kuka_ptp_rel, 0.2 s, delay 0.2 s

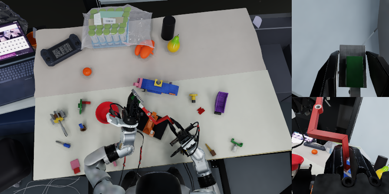R joints 0 -23 10 -22 14 -19 23, 284 -61 187, 71 62 34, 55 -79 28, 8. L joints -46 40 -58 -19 -90 -63 0, 339 76 306, 67 -17 72, -73 -26 63, 33. Camera 64 33 1021, 36 0 -93, -1 -100 -1

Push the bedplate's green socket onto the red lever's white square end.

R: PTP_REL {A1 0.03, A2 0.05, A3 -0.04, A4 0.00, A5 -0.03, A6 0.02, A7 0.13}
R: GRIP(0.0)
L: PTP_REL {A1 0.44, A2 -0.84, A3 -0.75, A4 0.39, A5 1.48, A6 -0.89, A7 0.50}
L: GRIP(0.0)
